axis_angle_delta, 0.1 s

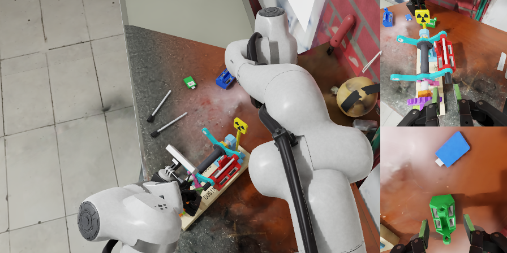R 679 -372 55, -25 -7 -97, 27 -96 0, 61. L 403 -48 229, 32 -64 -70, -83 -55 11, 28. Camera 2 62 1208, 50 -13 -86, -25 -97 0

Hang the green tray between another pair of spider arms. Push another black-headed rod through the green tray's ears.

right position: -0.1 0.1 0.1; rotation: -0.25 0.82 -0.51 0.3
left position: 2.5 1.0 1.4; rotation: 0.41 0.42 0.81 0.7; gripper: 2.8
